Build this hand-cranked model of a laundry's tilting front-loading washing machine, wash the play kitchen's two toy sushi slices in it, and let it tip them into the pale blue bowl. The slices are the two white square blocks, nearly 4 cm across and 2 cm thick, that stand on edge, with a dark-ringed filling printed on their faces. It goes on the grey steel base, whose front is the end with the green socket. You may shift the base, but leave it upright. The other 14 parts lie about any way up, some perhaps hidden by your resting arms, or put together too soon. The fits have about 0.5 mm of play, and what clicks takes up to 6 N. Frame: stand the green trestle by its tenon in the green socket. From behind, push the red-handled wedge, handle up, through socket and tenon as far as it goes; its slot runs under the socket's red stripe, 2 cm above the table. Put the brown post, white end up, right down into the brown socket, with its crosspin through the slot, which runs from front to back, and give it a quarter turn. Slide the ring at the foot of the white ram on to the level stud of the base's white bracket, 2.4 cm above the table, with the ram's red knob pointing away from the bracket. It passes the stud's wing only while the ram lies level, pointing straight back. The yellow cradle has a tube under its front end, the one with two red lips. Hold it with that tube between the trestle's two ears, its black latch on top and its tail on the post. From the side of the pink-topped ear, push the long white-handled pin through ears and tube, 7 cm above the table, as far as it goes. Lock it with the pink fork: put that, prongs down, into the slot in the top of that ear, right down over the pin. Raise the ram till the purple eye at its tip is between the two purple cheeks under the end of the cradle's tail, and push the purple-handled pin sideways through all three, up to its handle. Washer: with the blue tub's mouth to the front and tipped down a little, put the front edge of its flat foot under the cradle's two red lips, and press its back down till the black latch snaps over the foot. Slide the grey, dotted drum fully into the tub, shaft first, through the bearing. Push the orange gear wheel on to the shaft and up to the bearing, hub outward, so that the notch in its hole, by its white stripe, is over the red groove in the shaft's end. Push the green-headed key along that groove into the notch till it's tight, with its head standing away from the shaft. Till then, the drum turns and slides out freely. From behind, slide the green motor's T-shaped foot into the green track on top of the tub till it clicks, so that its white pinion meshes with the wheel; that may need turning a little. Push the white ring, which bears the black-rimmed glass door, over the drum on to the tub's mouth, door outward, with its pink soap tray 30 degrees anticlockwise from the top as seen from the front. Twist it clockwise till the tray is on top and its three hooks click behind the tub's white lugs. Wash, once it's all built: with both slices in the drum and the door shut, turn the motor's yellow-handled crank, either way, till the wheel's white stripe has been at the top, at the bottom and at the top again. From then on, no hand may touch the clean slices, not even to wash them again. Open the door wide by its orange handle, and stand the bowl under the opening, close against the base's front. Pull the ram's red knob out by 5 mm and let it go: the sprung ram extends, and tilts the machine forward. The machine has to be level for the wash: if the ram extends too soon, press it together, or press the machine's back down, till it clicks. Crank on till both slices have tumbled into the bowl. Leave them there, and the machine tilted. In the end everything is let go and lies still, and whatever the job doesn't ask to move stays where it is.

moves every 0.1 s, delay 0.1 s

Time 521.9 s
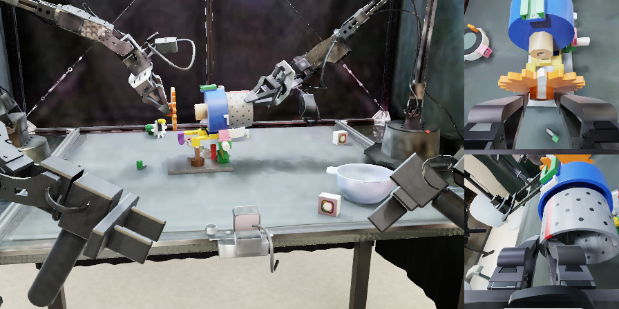C517 R509555513424536445483570570003 L462562514555580523481485597030

R494500498497501500497
R494500499
R494499499
R494500499
R495500498
R495499498
R495499498
R495499498
R495499498
R494500499
R495500498
R495499498
R495500498
R495498499
R495495499
R496495499498501499497
R496496499
R497497499498500498497
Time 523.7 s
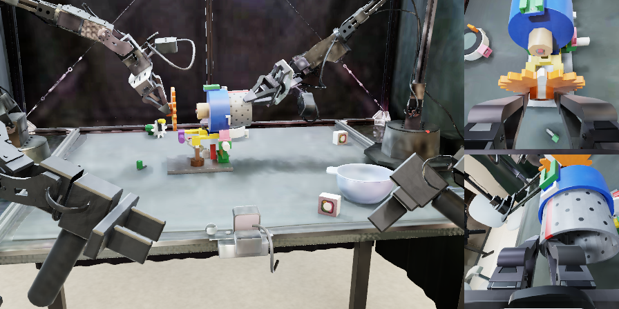C517 R509555513424537446484570570003 L462562514555580523481485597030

R498497500497500498497
R498501499497501498497
R499505498496502498497
R499506498496502498497
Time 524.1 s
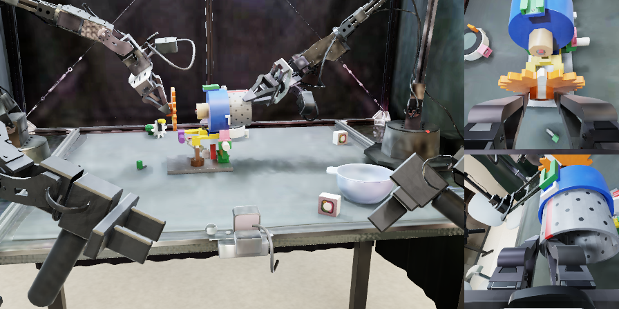C517 R508554513425538446485570570003 L462562514555580523481485597030

R498505498496501499497
R497503498497500500498
R498502499497499501498
R498502500497499501498
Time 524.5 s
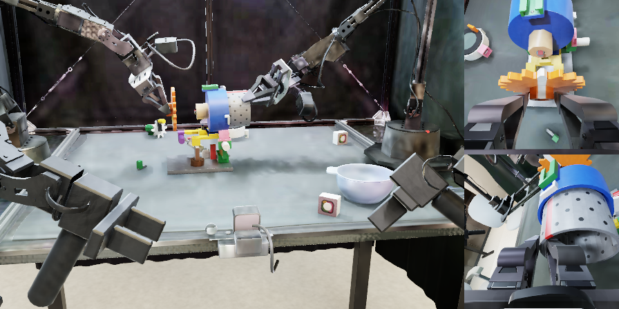C517 R508555513425537446485570570003 L462562514555580523481485597030

R497502500497500501498
R497502500
R498503498497501500498
R498504498497501500497
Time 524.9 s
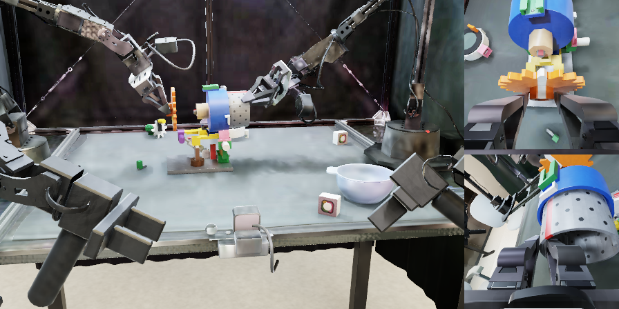C517 R507555513424536445483570569003 L462562514555580523481485597030

R498502498497501500498
R498500498497501500498
R499500499497501500498
hold
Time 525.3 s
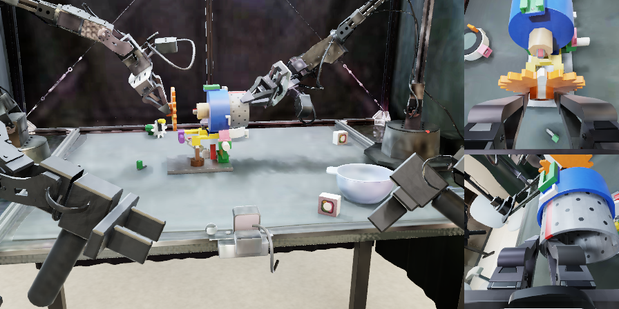C517 R507555513424535445483570569003 L462562514555580523481485597030

R499500499497501500497
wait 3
R499501499497500500498
R499500499
hold
hold
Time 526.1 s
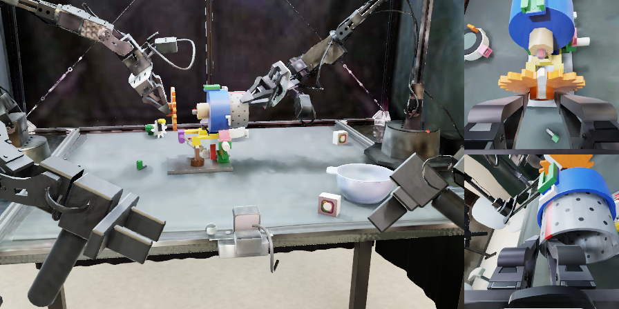C517 R507555513424534445483571568003 L462562514555580523481485597030

hold
hold
hold
hold
hold
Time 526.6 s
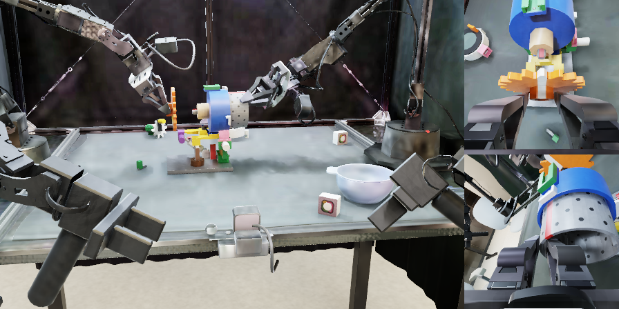C517 R507555513424534445483572568003 L462562514555580523481485597030

R499498499
R497495500500501501498
R496498500500501500498
R495501499499501499498
R494501499
R495500499
R496500499
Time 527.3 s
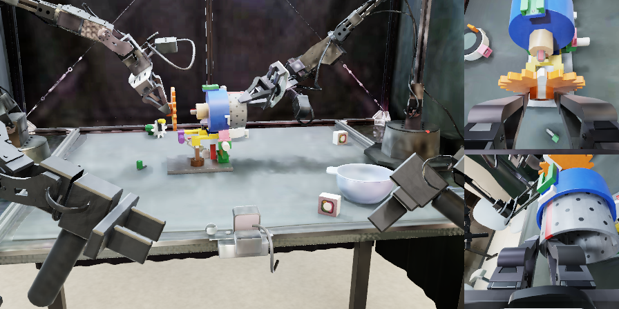C517 R505555513424533445483572567003 L462562514555580523481485597030

R495500499
R494499499
R494500499499499500498
R494500499
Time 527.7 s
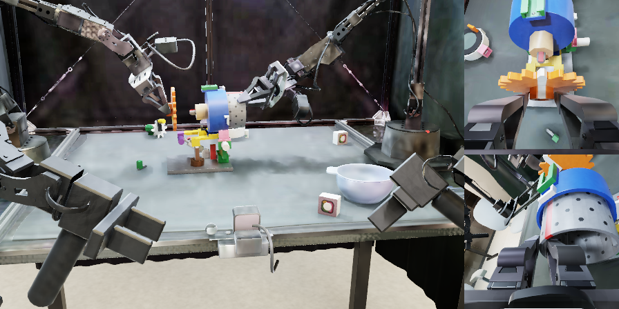C517 R505555513424533444483572567003 L462562514555580523481485597030

R494499499
R493499499
R493500499500501499497
R493499498
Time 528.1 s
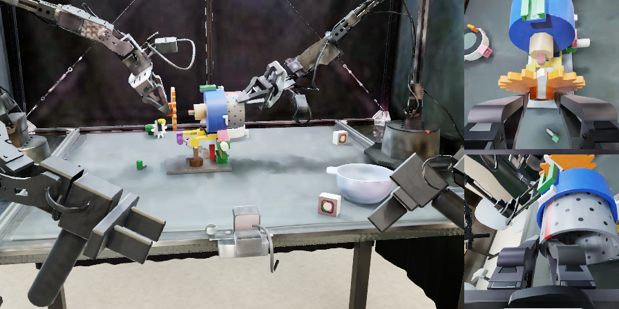C517 R504555512424533444482573566003 L462562514555580523481485597030

R493499498
R493499499
R492499498
R492499498
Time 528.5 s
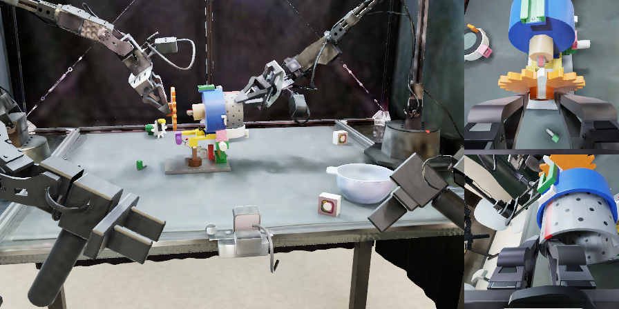C517 R503555512424533444483573566003 L462562514555580523481485597030

R492499499
R493500498
R492500498
R493500498
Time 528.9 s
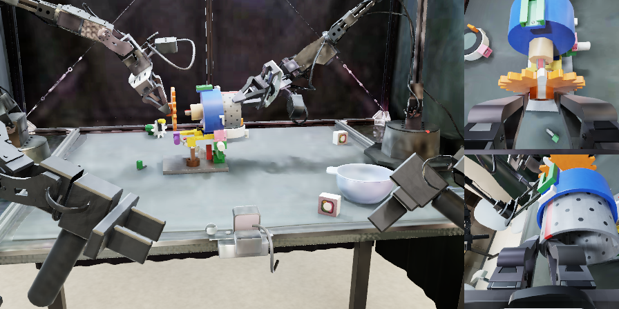C517 R502555512424533444483573566003 L462562514555580523481485597030

R493499498
R494499498
R494499499
R495499499
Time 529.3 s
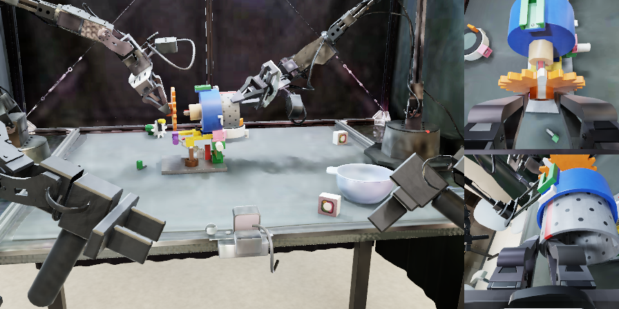C517 R501555512424533444483573567003 L462562514555580523481485597030

R495499498
R496499499
R496500499
R496500499
R496500499
R496500499
R496500499
R496499499
R496500499
R496500499
R496498499 L495500500501501500490
R496497499 L492500500
R496496499500501499497 L489502500
R496497499500500498497 L486505500500502501490
R496497499 L486507501
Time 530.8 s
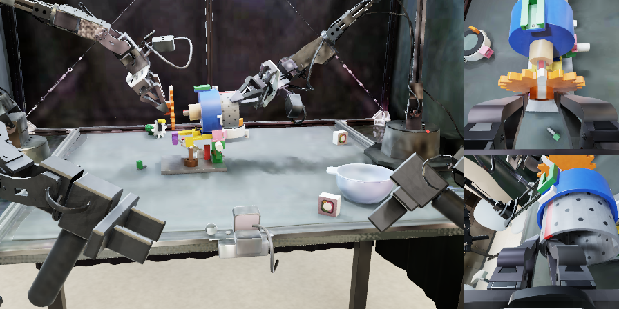C517 R501555512424534444484573566003 L461561514556579523482484597030

R497497499500500498497 L487506501
R497501498 L489506500
R497504498500501498497 L491506499
R497503498 L493506499
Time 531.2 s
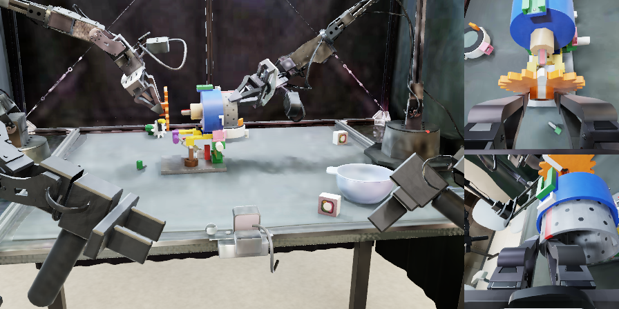C517 R500555512425535444485573566003 L458562515556579523483484597030

R497502498 L495505500
R497501498 L497504500
R497501498 L497505500
R497501498 L497504500
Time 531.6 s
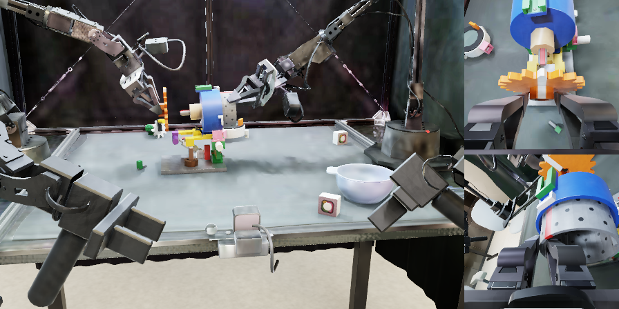C517 R499555512425536445486573567003 L457562515556579523483484597030

R497501499 L496505499
R497501499499499499497 L496505499
R497500499 L496505499
R497500499 L496505499
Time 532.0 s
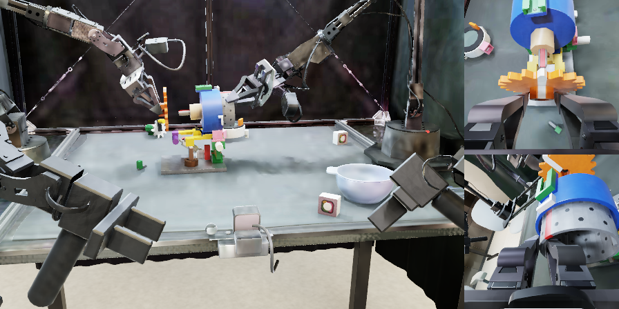C517 R498555512425536444486573566003 L457562515557579523483484597030

R497500499 L496505499
R498501498 L496505499
R499503497 L496505499
R499501498 L497504500
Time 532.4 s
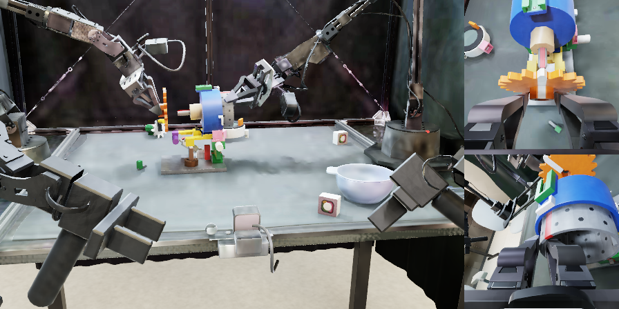C517 R497555512425535444485574566003 L457563514556580523483484597030

R498499498500500500498 L498502500
R499499498
R499499498
R499500498
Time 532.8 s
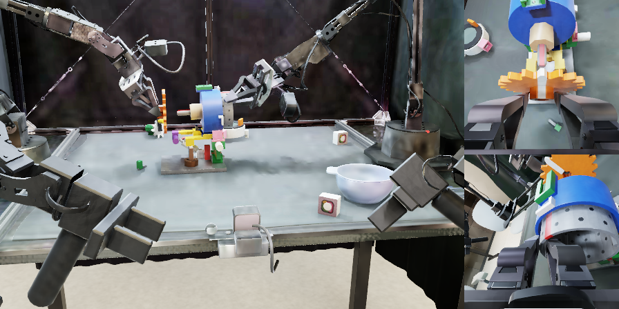C517 R497555512425535444485574566003 L456563514556580523483484597030

R499500498
R499500498
R499500498
R499500498
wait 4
R501498499 L504500501
R501497499500500502498 L508500501500501500490
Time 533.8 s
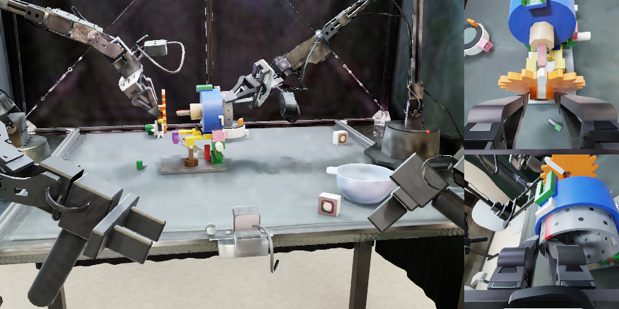C517 R497555512425535444486573566003 L456563514556580523483484597030

R501500498 L510500502
R500504499500500501498 L512498502500500498490
R501505500 L510496502
R502503499 L510495502
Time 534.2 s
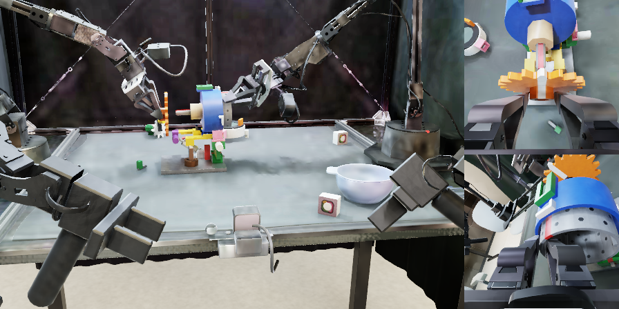C517 R496555511424535444485573566003 L458565515555580522484484597030

R501502500 L510496502
R501502500499500501498 L510495502
R502502500 L509495502
R502501500500500502498 L508495501
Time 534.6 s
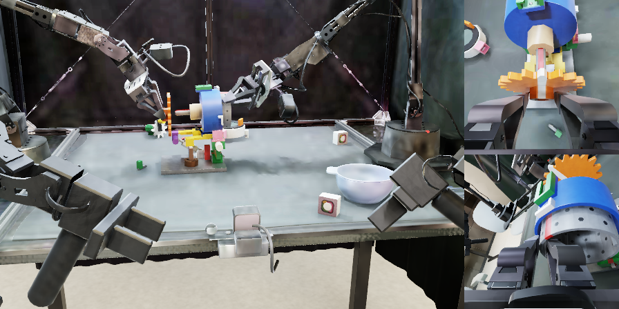C517 R496555511424534444484574566003 L459565515556580522484484597030

R501500501 L506495501
R502500501 L505494501
L505495501
L505494500
